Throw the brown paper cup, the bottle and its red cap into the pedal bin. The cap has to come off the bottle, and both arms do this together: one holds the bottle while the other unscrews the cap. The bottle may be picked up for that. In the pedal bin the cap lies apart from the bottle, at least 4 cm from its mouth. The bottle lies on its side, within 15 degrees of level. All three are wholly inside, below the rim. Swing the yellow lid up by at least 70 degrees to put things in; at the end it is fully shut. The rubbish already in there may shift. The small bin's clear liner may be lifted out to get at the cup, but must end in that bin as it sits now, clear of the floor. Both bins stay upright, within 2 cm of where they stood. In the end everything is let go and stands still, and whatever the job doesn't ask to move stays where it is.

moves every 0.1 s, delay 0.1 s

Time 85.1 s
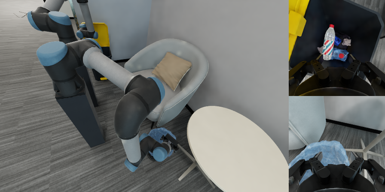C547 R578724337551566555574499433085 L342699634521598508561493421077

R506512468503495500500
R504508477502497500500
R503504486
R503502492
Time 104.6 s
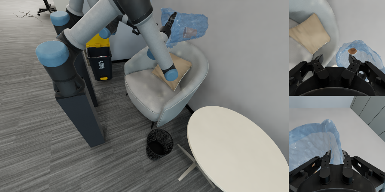C547 R549542469541447574500418442033 L516577505595531503531405492077

L594481446493503474500
L587485445493503475500
L573490450493503477500
L553495461495503483500
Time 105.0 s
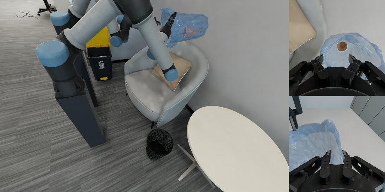C547 R549542469541447574500418442033 L538572492599510499510401497077

L534498474496502489500
L520501485498501494500
L511502492499500497500
L506503496
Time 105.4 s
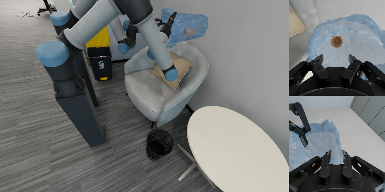C547 R549542469541447574500418442033 L546571486600501497501400500077

L504503499
L503503500
L502503500
L501503500
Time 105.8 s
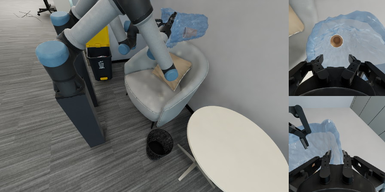C547 R549542469541447574500418442033 L546571485600500497500400500077

hold
hold
hold
hold
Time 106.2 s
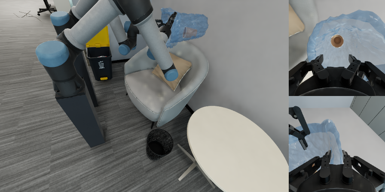C547 R549542469541447574500418442033 L547572485600500498500400500077

hold
L505498501502500500461
L510497501504499500461
L515495501506499499461
L519495502508498499490
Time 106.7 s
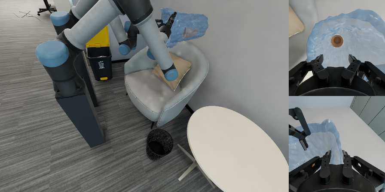C547 R549542469541447574500418442033 L548571485600500498500400498062

L520495503509498499476
L521495503509498499492
L522496503509498499500
L522496503509498500500
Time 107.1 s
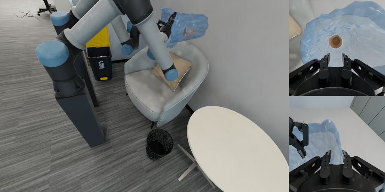C547 R549542469541447574500418442033 L553570485600499499499400491038

L522496503509498500500
L522495504509497500500
L522495504509497499500
L522495504509497499500
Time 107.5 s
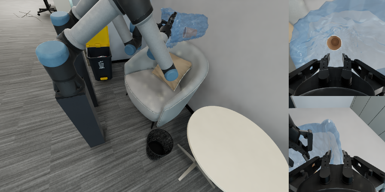C547 R549542469541447574500418442033 L558569486600499501499401483038

L522495504509497499500
L522496503510497499500
L521496503512497499500
L521497502514497499500
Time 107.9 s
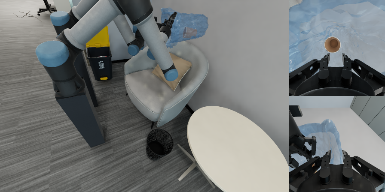C547 R549542469541447574500418442033 L563567486600498503499403475038

L520497501517496499500
L519498500520495499500
L518499499524494498500
L517499497527493498500
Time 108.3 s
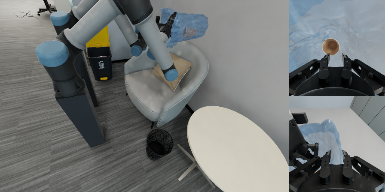C547 R549542469541447574500418442033 L568567487600496506499408461038

L516500496529493498500
L515500495531493497500
L515500494531492497500
L515500494532492497500
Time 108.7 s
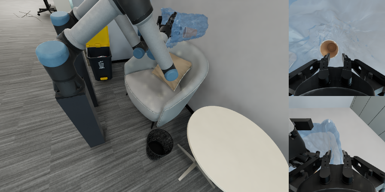C547 R549542469541447574500418442033 L571566486599492510500420439038

L516499494530493497500
L516499495528493498500
L517499496523495498500
L518498498518496499500
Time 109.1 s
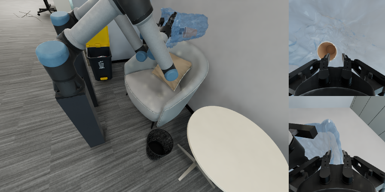C547 R549542469541447574500418442033 L575566485598487514503438422038

L519498499512497499500
L520498501507498499500
L520498502504499500500
L519498503
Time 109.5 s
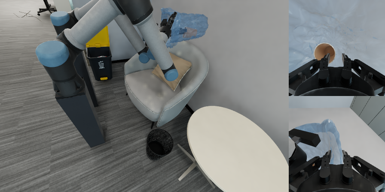C547 R549542469541447574500418442033 L580566484598485514504446416038

L516498503501500500495
L513498503500500500495
L510499503500500500495
L508499503
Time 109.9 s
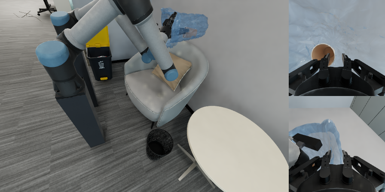C547 R549542469541447574500418442033 L583565484598485514504446416034

L505500503500500500466
L503500502500500500467
L502501502500500500467
L501501502
